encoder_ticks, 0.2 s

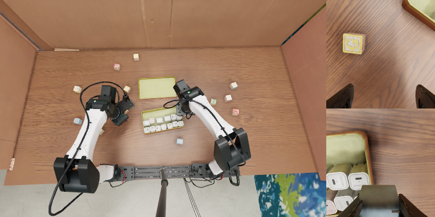R joints 24 102 76 -66 2 22, 297 -126 96, 3 -3 -100, 5 -100 3, 34. L joints -6 87 64 -60 6 43, 283 205 111, 10 -12 -99, -76 -65 0, 58. Camera 65 1 932, 29 -1 -96, -4 -100 0
2326,3209,2916,1295,2066,2293,34,1985,3042,2773,1365,2115,2534,58

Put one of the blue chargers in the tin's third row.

2370,3251,2995,1267,2060,2333,23,2054,3053,2782,1352,2113,2572,59
